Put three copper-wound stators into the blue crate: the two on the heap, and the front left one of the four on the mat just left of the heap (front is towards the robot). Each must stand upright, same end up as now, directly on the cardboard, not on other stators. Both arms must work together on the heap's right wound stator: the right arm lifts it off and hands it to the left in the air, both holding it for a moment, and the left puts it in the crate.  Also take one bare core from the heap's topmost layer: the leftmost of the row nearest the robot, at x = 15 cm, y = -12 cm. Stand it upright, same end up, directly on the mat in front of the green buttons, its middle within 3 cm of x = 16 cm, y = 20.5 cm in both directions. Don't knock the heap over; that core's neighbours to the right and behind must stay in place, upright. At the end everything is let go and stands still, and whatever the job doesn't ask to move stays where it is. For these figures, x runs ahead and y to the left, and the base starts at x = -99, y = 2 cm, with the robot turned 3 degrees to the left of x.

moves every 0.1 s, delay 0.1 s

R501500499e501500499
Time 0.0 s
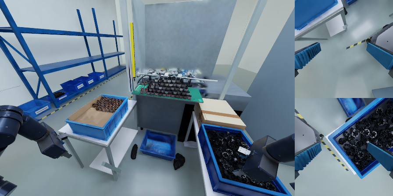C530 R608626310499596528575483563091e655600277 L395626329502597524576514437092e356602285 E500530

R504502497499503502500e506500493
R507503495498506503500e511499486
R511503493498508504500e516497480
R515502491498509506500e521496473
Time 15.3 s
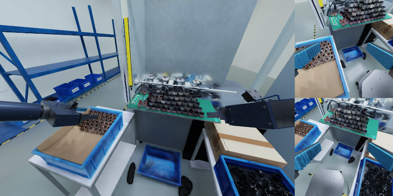C530 R559552313488565575599500515092e608491200 L428581349546557568583500444092e332540263 E500530

B520498501
B521498500
B521497501
B521497501
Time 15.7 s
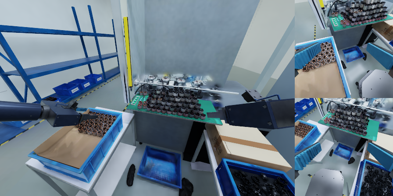C530 R561552313488565575599500516092e610491200 L429580348546558568583500444092e333540262 E500530

B521497501
B521497500
B520497500
B520497501
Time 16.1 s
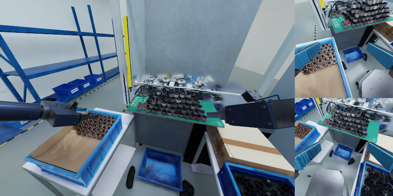C530 R560553314489565575599500515092e608491200 L429581350546558567582500443092e332541264 E500530

B520497501
B520497501
B521497501
B521497500
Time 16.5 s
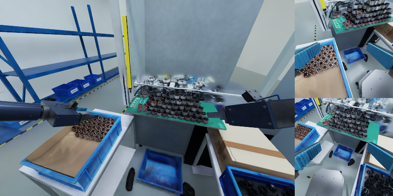C530 R561553313489565575599500515092e609491200 L430581350546558567582500443092e333541264 E500530

B521497500
B521497501
B521497501
B520497501
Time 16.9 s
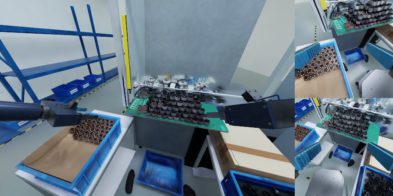C530 R561553317488565575599500516092e611491204 L430581352546558568583500444092e334541266 E500530

B520498500
B520498500
B520498501
B521497501
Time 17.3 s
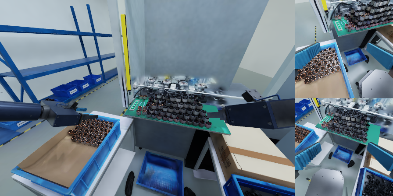C530 R560554315488565575599500516092e609492202 L429582351546558568583500444092e333542264 E500530

B521497501
B521497500
B521497500
B521497501
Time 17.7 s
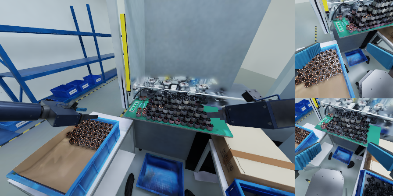C530 R560553315488565575599500515092e609491202 L429581351546558568583500444092e333541265 E500530

B520497501
B520497501
B520497501
B520497500
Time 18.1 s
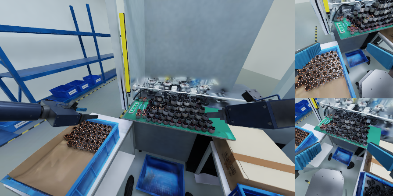C530 R560552316488565575599500516092e610490204 L428580351545558568583500444092e333540264 E500530

B521497500
B521497501
B521497501
B521497501
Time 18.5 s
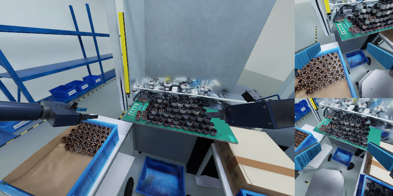C531 R561554313489565575599500514092e608492199 L430582350547558567582500443092e333542265 E500530

B521497500
B520497500
B520498500
B520498501
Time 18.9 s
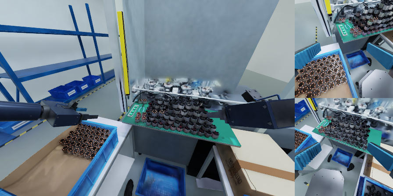C531 R561553315488565575599500515092e610491202 L430581351546558568583500444092e334541265 E500530

B520498501
B521497501
B521497501
B521497501
